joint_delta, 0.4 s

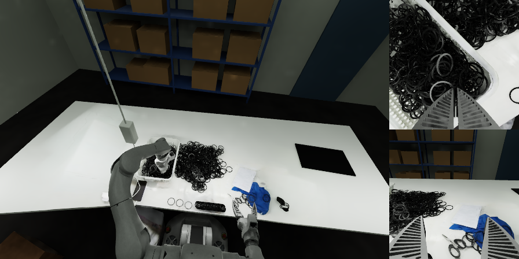R joints -143 4 8 -165 4 -24 6, 355 -262 228, 93 -1 -37, -1 -100 1, 119. L joints -48 31 144 -84 -98 56 -11, 558 308 135, 11 14 -99, -69 -70 -17, 4. Camera -51 35 1280, 68 5 -73, 10 -99 3

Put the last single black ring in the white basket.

L500500500500501500500517
